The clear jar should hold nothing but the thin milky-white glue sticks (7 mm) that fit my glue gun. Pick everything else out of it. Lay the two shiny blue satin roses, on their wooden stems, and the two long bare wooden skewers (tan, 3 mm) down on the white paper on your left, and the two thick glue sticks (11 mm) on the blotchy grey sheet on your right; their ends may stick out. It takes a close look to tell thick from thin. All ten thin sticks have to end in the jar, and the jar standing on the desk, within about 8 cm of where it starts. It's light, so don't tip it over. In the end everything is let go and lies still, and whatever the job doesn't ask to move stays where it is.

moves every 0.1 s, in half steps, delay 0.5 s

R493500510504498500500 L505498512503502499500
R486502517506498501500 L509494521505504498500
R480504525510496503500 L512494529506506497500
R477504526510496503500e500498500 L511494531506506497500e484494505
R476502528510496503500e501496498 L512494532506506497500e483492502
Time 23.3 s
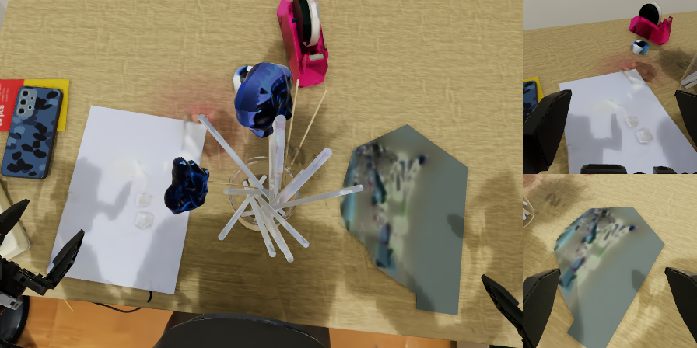C578 R589631247467558574592503538082e572614183 L437633264547526584588497452082e445642199

R471500528510494503500 L518490530509510496500
R472498530512494502500 L519488533509508496500
R480498521510494503500 L513492523506506497500
R479498518510494503500 L516490517506508497500
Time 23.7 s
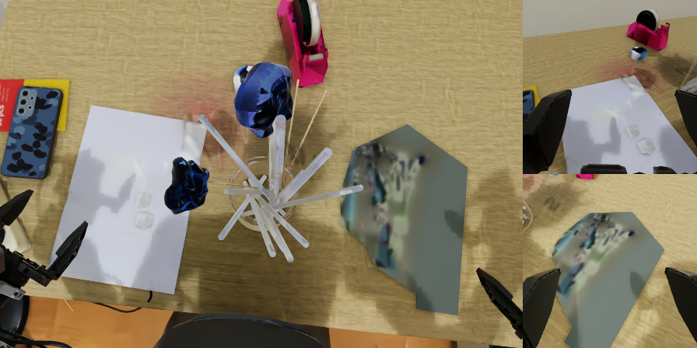C578 R588632250467556576592502538082e572616183 L438632267549522584587497450082e445642202

R478496520512492504500 L518486517509510496500
R473494524515492506500 L524480520511512497500
R471494525515490506500 L524478518512514495500e491498513
R472494523515490506500 L524478518512514495500e491498513
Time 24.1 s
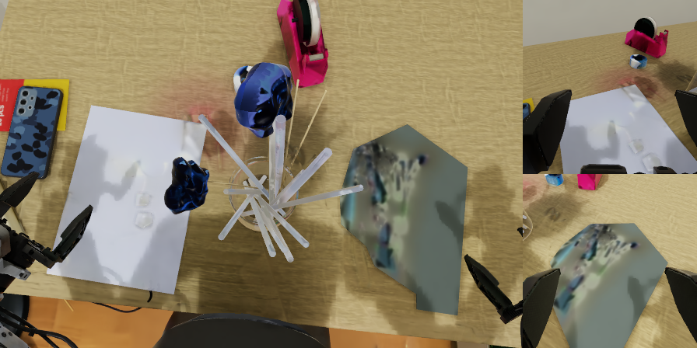C578 R584632254466551579592500540082e572616184 L440631273552518583585498447082e442642203

R477494517512492504500 L520482513511510497500
R476492514511492506500 L521480507509510496500
R475488514511492506500 L522474501511512497500
R472484514515490506500 L527468496512516495500
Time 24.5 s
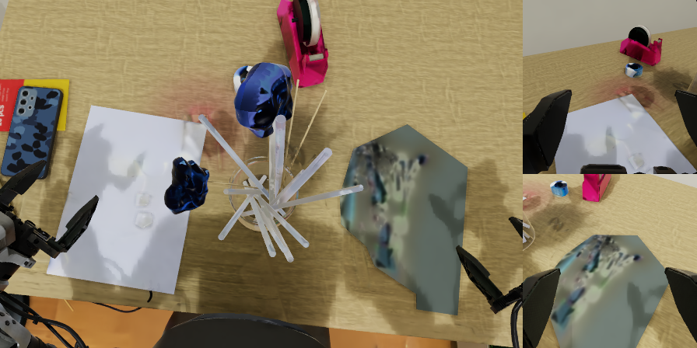C578 R582632258462545581591499542082e571619185 L443629276556513581582499443082e442642207

R472484514515488506500 L528466495512518495500
R472484514517488507500 L529466493512518495500
R473484513514488508500 L525468488510516494500
R476484507511490508500 L523470483509514496500
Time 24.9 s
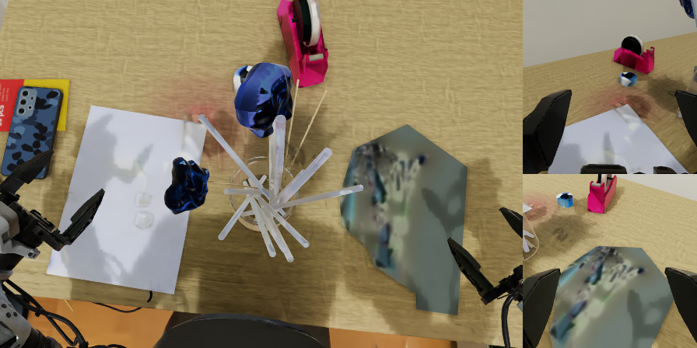C578 R579631261459539582589499545082e571621187 L445627278561508579579500439082e441642208

R474482506512490507500 L521468477508514498500
R474480506512492507500 L521468477510514499500e487490491
R472478505512490507500e500500500 L520468476509516496500e486488488
R472478505512490507500e502500501 L520468476509516496500
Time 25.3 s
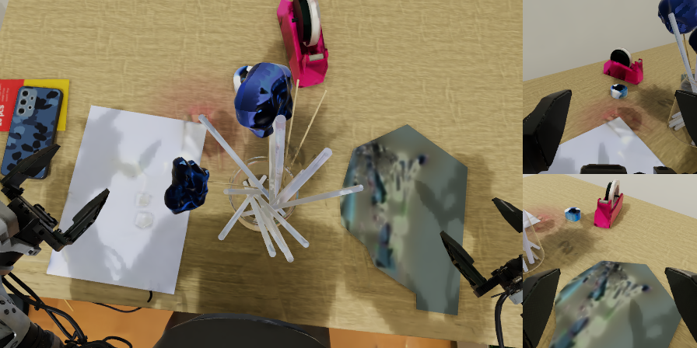C578 R575629263454531583587497549082e570623188 L449622278567502574574501433082e440642210

R477482506511490506500 L517472482509512496500
R479482505511492506500 L512476477508510498500
R478480502511490506500 L512478473507510499500
R477478501511490506500 L513478468505512498500
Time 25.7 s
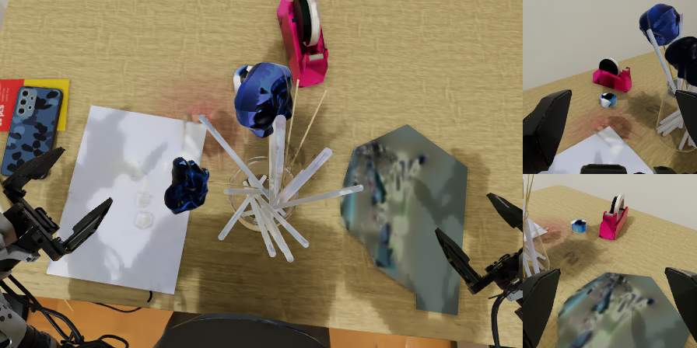C578 R572627264450524583585497552082e569625189 L452618274573498569569502428082e439642210

R475476500511490506500 L513478468506512497500
R475474500511490506500 L514478466506512497500
R475474500512490507500 L514478466508512498500e492486477
R475474500512490507500 L514478466505514498500e489484474
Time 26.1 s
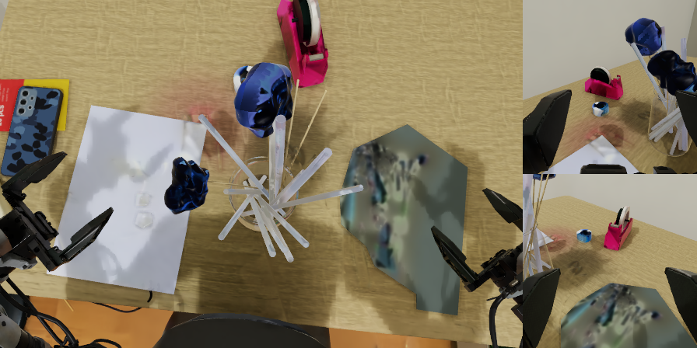C578 R570624265447518583584496555082e569625189 L454613271577493564564505424082e438641209

R480478498509492505500 L511480476507512499500
R481476497509490505500 L507484488505506498500
R482472495511490506500 L504492493
R482470495512488507500 L503494495
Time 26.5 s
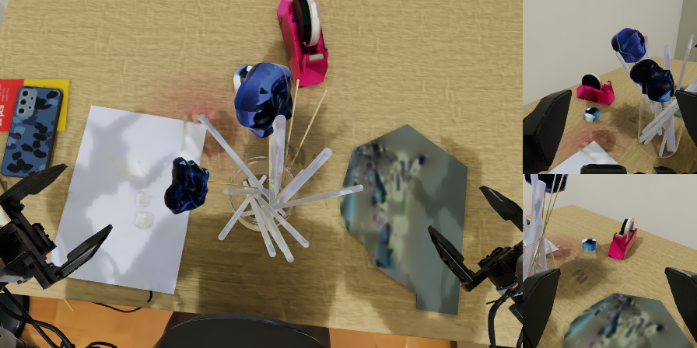C578 R567622265444513581582496557082e569626189 L456611266580491560560506421082e438640207

R483472493512490507500 L502496496
R483474493511490506500 L501496498e494490485
R485476494511492506500 Le492488485
R485476494509490505500 L501496498
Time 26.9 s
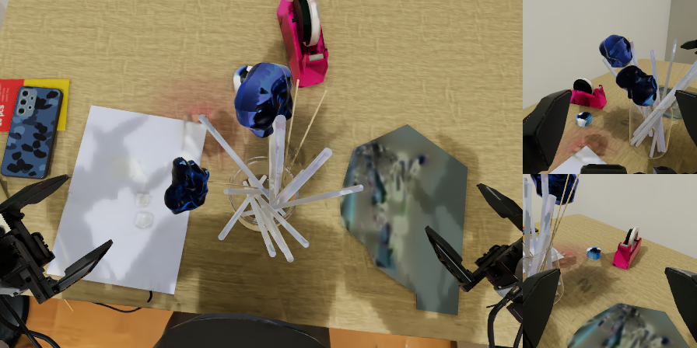C578 R565619265441508580580496560082e569627190 L457609263582490556556507418082e437638204

R487478495509492505500e505492498
R489482494507492504500
R490484493507492504500
R492486493506492506500
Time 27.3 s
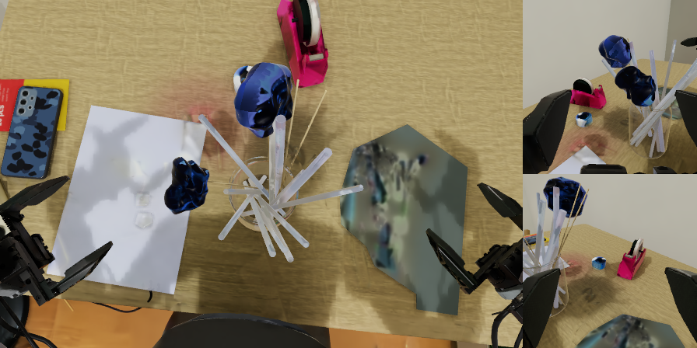C578 R563616264437503578578495563082e569627190 L457609263583490556556507418082e437638204

R493486492506490506500
R495486493506490506500
R495484493507490504500 Le495492488
R493484492507492504500 Le495490488
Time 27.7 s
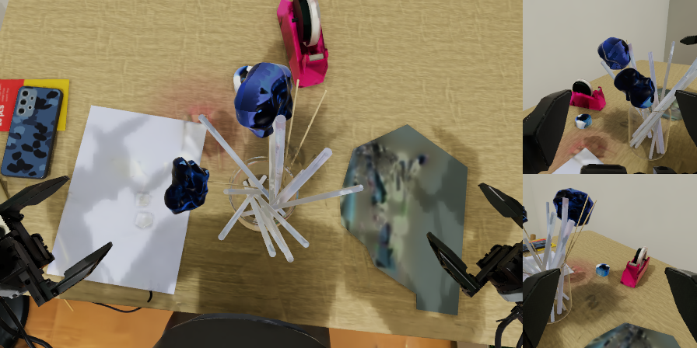C578 R562613264435499576576494565082e569626190 L457608263583489555556508417082e436637203

R493482492507492504500
R495482493507492504500e507488495
R495482493507492504500e507486495
R493484492507492504500
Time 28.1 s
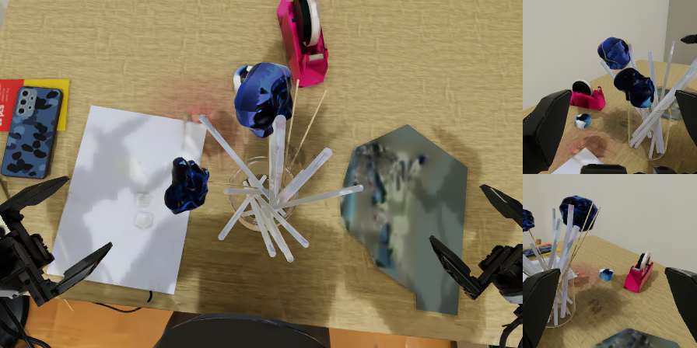C578 R562612262432495573573494568082e569626191 L457608263583489555556507417082e436637202

R494488494506494506500
R496492495503494504500
R495496497
R494496499
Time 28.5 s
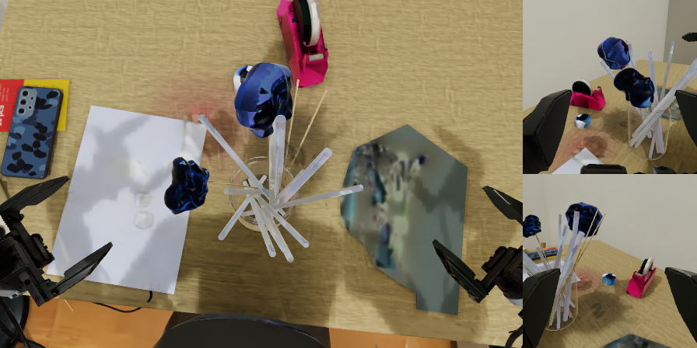C578 R562610261430493571571493570082e570626191 L457608263583489555556508417082e435636201

R494496499
R494496499
R496496498
R496496498
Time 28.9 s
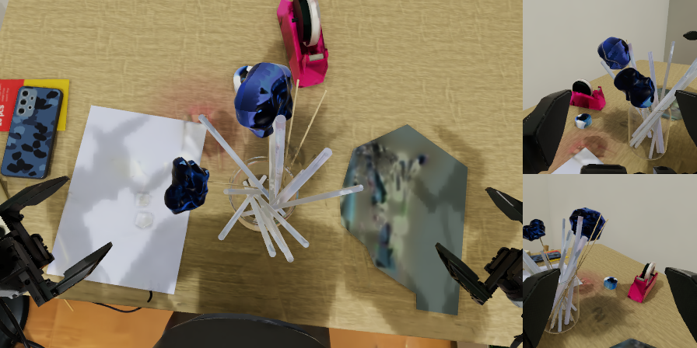C578 R562609261429491570570493571082e570625190 L457608263583489555556508417082e435636201

hold
hold
hold
hold
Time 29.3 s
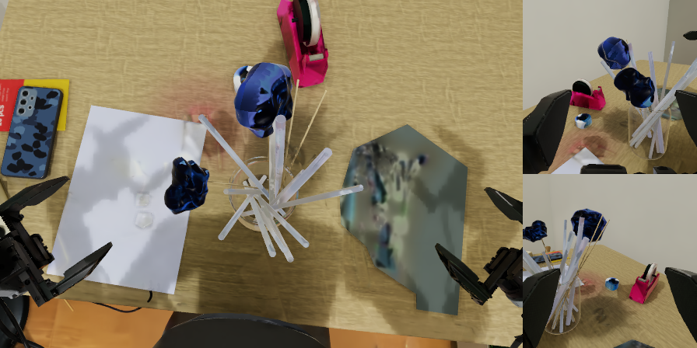C578 R561609261428490569570493571082e571625190 L457608263583489555556508417082e435636201

L507506508498504495500
L515512515496506486500
L518516521495508484500
L519520524493508483500
L513516518494504490500
L514518512495504488500
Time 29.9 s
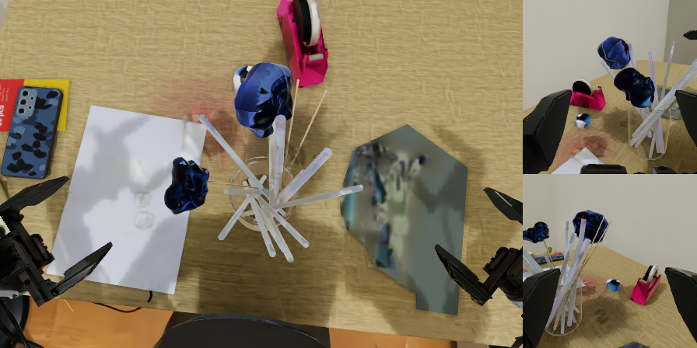C578 R561608261428489568569493572082e571625191 L457608263583489555556507417082e436636201

L518522510495506488500
L522524510496506486500
L523524508498506487500
L521522507498506487500
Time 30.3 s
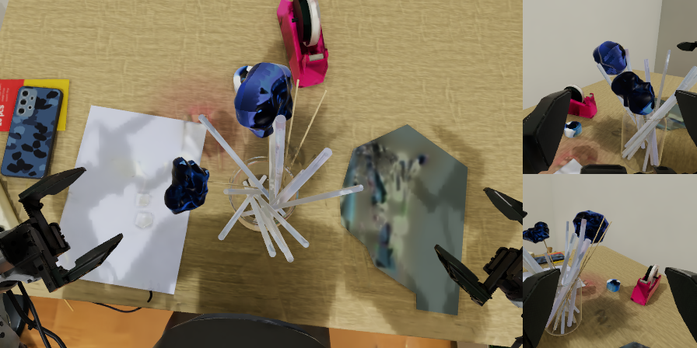C578 R561608261428489568569493572082e571625191 L460610266584482551551500414082e437638204

L516516504499506493500
L515514501500506496500
L516512500502506496500
L516514500503504495500
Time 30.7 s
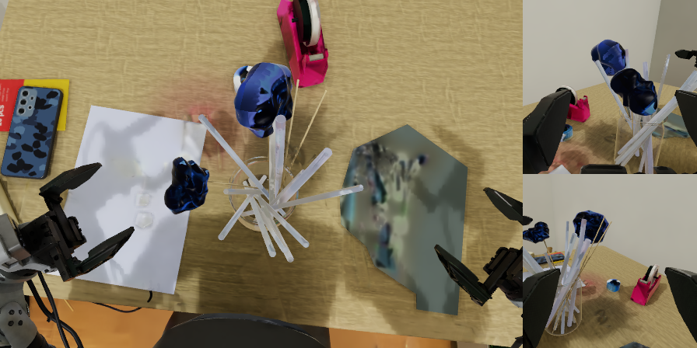C578 R561608261428489568569493572082e571625191 L464614268584475549549492413082e440641205

L516514500502504496500
L516512500502504496500e506500494
L514510499e500498496
L514508499502504496500
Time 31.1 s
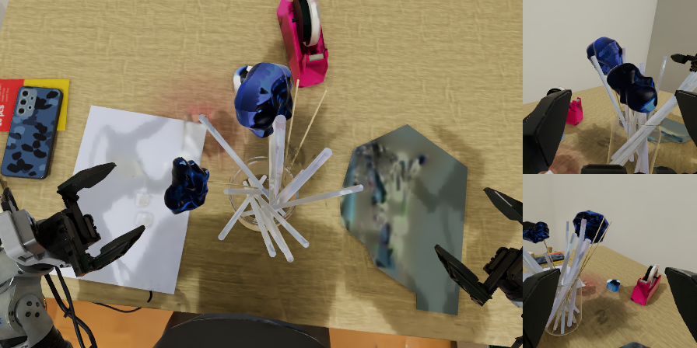C578 R561608261428489568569493572082e571625190 L466616268584472547546489412082e443643205

L512506499503504495500
L512508499
L512508499503504499500
L513508498
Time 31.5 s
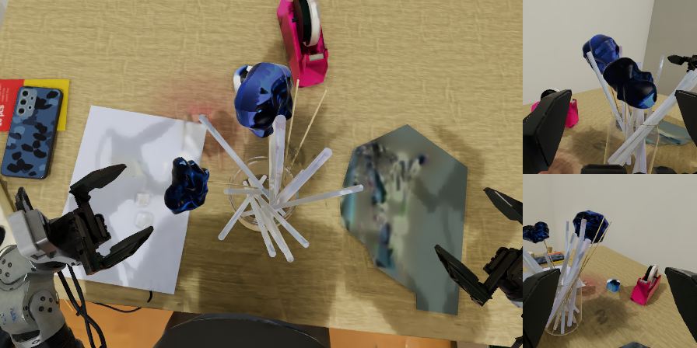C578 R561608261428489568569493572082e571625190 L468619268584470545544489411082e445644205

L512508499504504497500
L513508498e497498496
L512506499502504496500e496496495
L513506498
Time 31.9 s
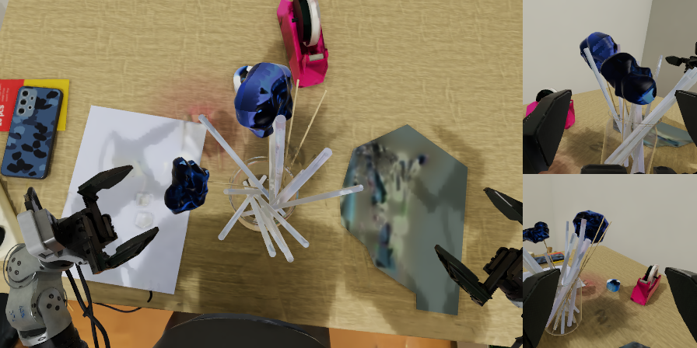C578 R561608261428489568569493572082e571625190 L469620268584467544542488410082e446644204

L512502499503504495500
L512504499502504496500
L509502500
L508500498
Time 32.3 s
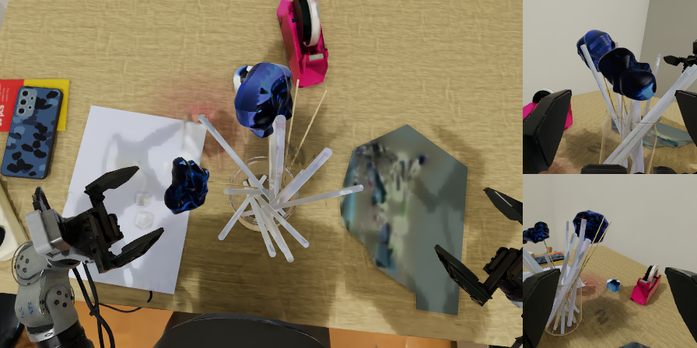C578 R561608261428489568569493572082e571625190 L470622268584466542541488409082e447644204

L505498498
L505498498
L505500498
L505500498
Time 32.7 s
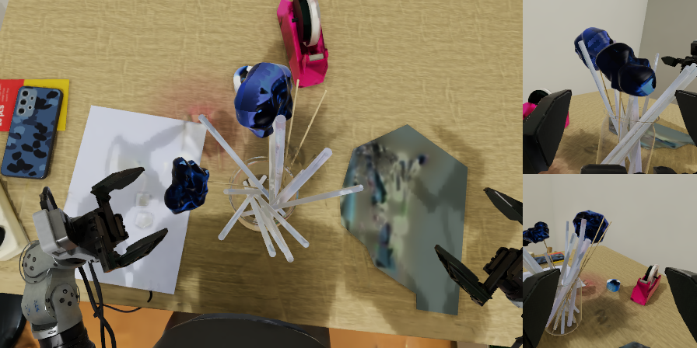C578 R561608261428489568569493572082e571625190 L471623268584464542539487409082e447644204

L505498498
L504498497
hold
hold
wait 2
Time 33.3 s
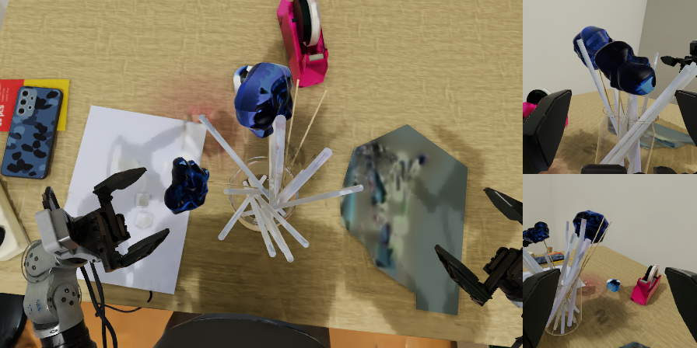C578 R561608261428489568569493572082e571625190 L472623268584464541539487409082e447644204

L512496504
L520492509498500499500
L520492509
L522492510
L524490511496500500500
L520492509
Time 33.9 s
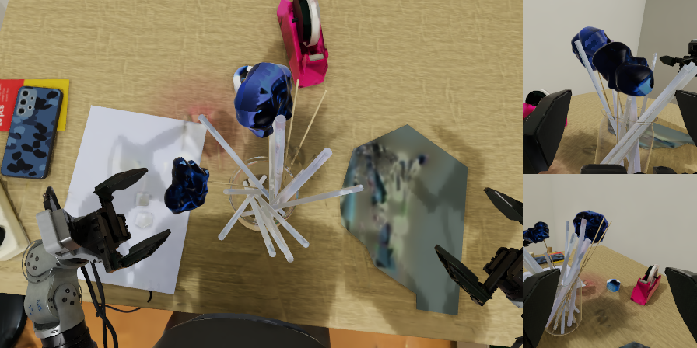C578 R561608260428489568569493572082e571625190 L473623268584464540538488408082e447644204

L522492510
L526490512
L524492511
L524492511
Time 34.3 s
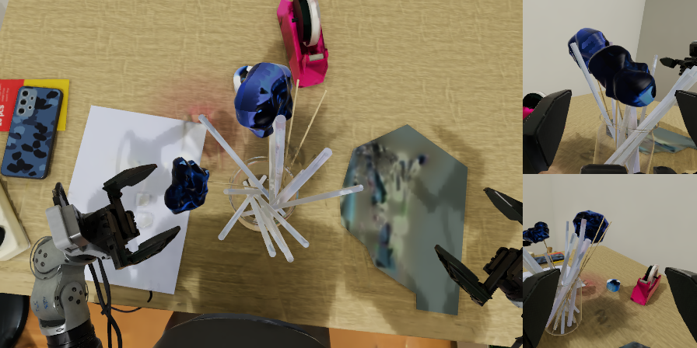C578 R561608260428489568569493572082e571625190 L476621269584464540538487409082e448645205

L525492513
L521492511
L523494512
L526492512
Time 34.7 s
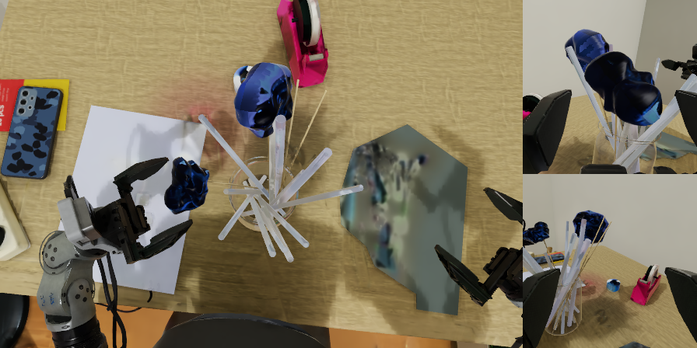C578 R561608260428489568569493572082e571625190 L480619271584464540538486409082e448646207

L524492511
L519494508
L514496508
L509498505498500499460
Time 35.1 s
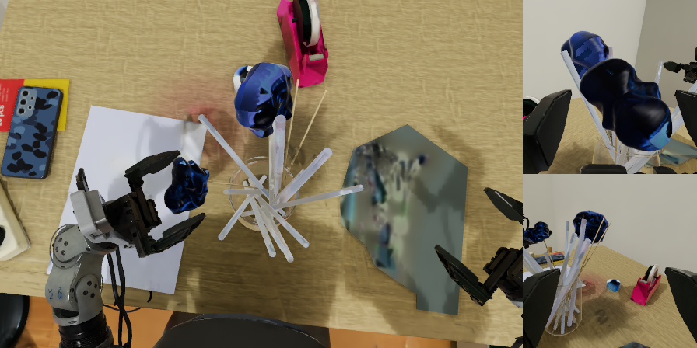C578 R561608260428489568569493572082e571625190 L484618273584464541538486409082e449646209

L505500503498500499460
L504500502498500499460
L502500501500500500460
L502500501500500500460
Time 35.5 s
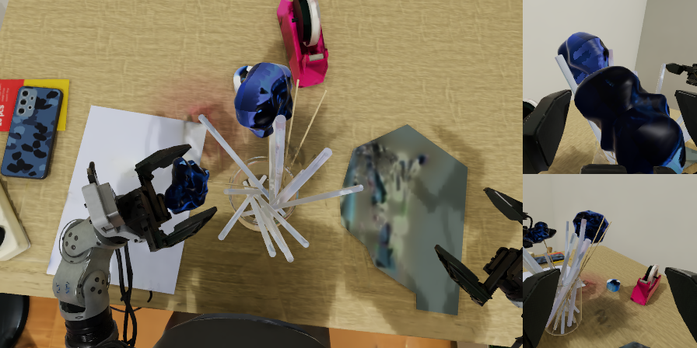C578 R561608260428489568569493572082e571625190 L487617274584465541538486409082e450647211

L502500501500500500463
L502500501500500500464
L502500501500500500464
L500500500500500500464
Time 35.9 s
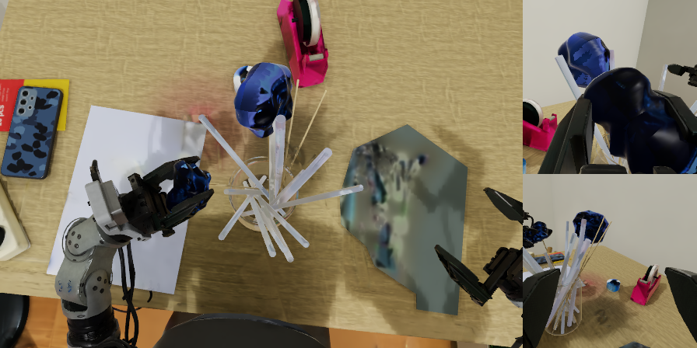C578 R561608260428489568569493572082e571625190 L488616275584465541539486409039e450647212

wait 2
L494490499500502500490
L486480497503506499490
L481472494505508498490
L481470492506508497490
L481472492504508497490
L481470492505508498490
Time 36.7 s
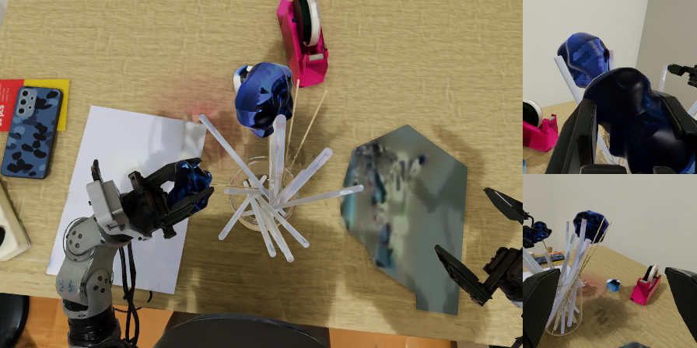C578 R561608260428489568569493572082e571625190 L488616275584465541538486409036e450647212

L480468491506508497490
L480468491506506497490
L477468492506506497490
L480470491506506497490
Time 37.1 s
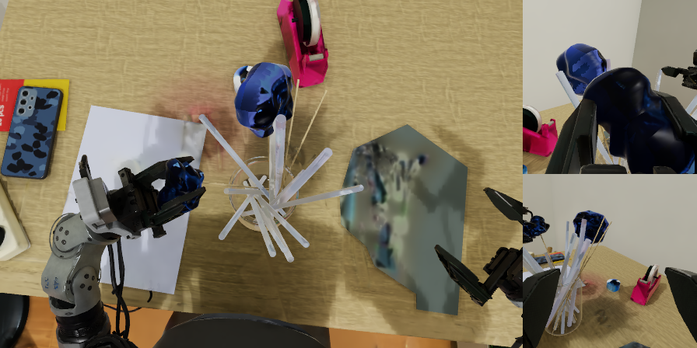C578 R561608260428489568569493572082e571625190 L486613274586464537535488407035e447646214

L479470489506506497490
L478472486508504498490
L476470485511504497490
L476470485511504497490
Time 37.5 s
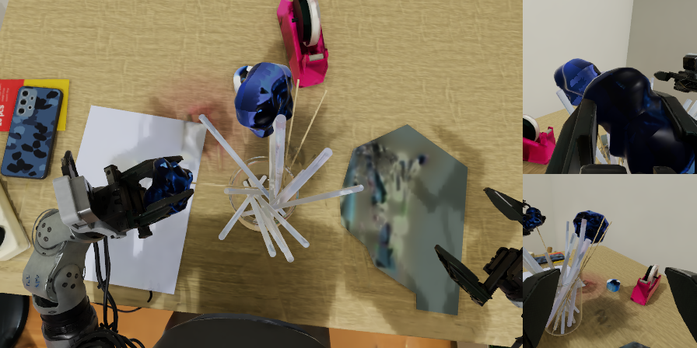C578 R561608260428489568569493572082e571625190 L483608273587463532532492405035e444645217

L476468485509504496490
L477468483509502496490
L477468483511502497490
L483476486508502498490
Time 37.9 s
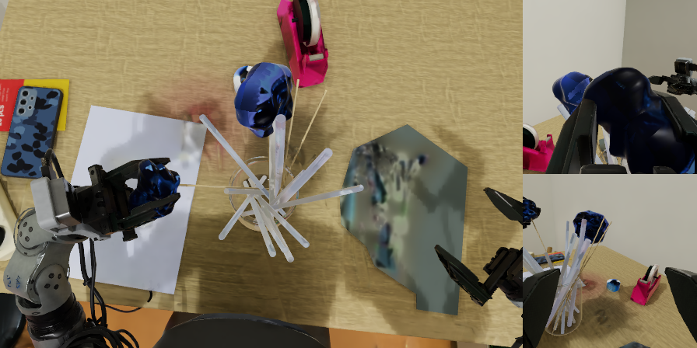C578 R561608260428489568569493572082e571625190 L480604271588462528529496404035e441643218

L483478484508502498490
L480478482509502496490
L477474479514502496490
L477472479514502496490
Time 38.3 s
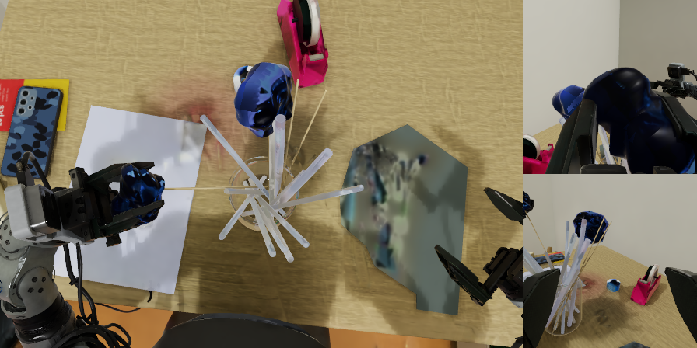C578 R561608260428489568569493572082e571625190 L477599269588459525527500404035e439642219

L476472478514500496490
L476472478514500496490
L476472478514500496490
L482478483509500496490
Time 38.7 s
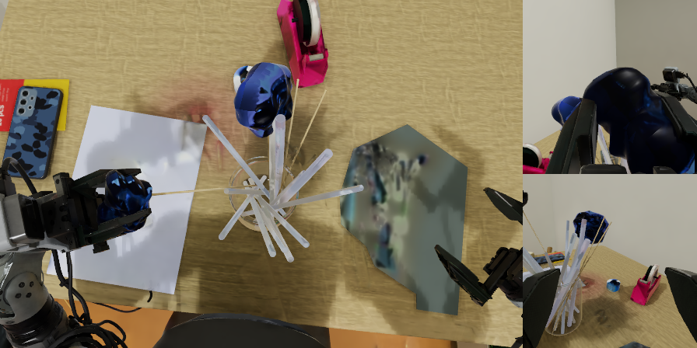C578 R561608260428489568569493572082e571625190 L475596266588457522526505404035e438641219

L487486491
L491492495
L494494499
L494496499
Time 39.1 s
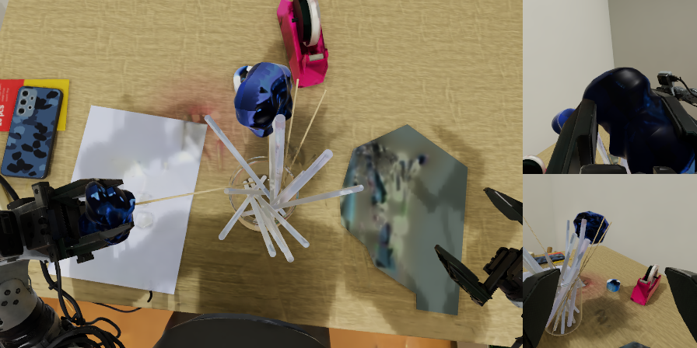C578 R561608260428489568569493572082e571625190 L471591262587455517526513404035e436640218

L494496499
L494496499
L496498500
hold
